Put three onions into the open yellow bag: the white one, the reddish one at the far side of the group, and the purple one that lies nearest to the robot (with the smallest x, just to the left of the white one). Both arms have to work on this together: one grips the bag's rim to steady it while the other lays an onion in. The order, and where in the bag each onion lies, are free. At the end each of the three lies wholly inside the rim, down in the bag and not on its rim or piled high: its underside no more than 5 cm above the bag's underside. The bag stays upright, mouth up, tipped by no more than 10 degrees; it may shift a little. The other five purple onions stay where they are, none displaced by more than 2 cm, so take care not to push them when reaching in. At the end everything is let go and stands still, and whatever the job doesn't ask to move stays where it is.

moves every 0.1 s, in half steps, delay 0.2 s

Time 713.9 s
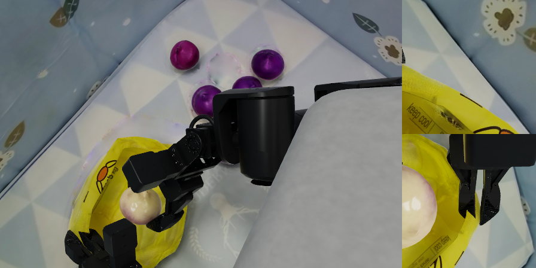C574 R465688266443576468454503589076e574653298 L429701257434556550575555537006e493646148

R470560484504496495490
R472556483
R474546487502498497490
R482538488
R482526491501498498490
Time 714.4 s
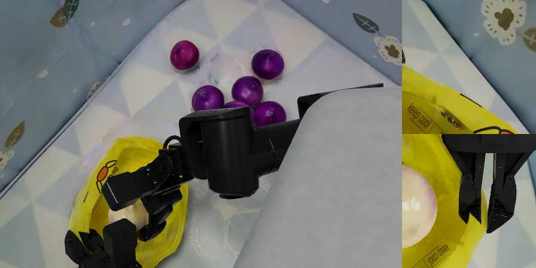C574 R457703262447579468452503587076e568653295 L429701257434556550575555537006e493646148

R485522493
R485516493501498498490
R489512494
R488504496
R491504495
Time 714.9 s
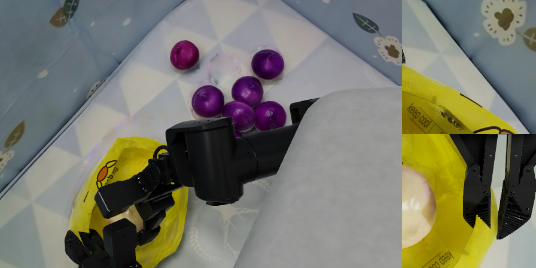C574 R454710260450580468451504587076e564653293 L429701257434556550575555537006e493646148

R491506495
R491508495e487494513
R491508495501498498490e484492513
R492504501
R494500501
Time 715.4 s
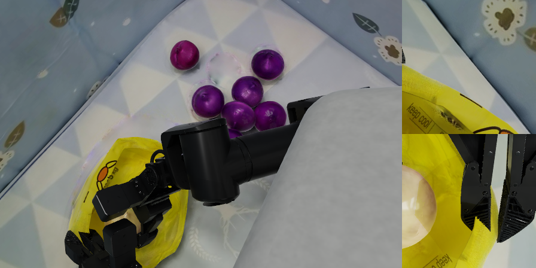C574 R453713259450580467451505587076e563653294 L429702257434556550575555537006e493646148

hold
hold
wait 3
R497498500500500500514
R497498500500500500511
R498498499500500500509
